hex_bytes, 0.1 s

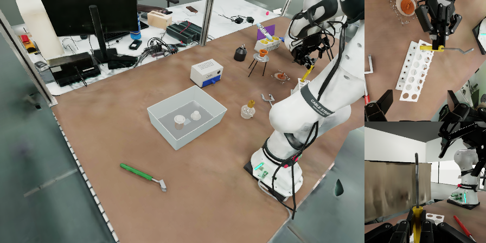R 789 599 976, -1 -3 -100, -100 -2 1, 16. L 701 514 895, 46 89 2, 89 -46 3, 89. Camera 788, 5 76 65, 100 -7 0

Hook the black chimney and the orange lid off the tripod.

7C6803800800800800FEA800800800800800800000
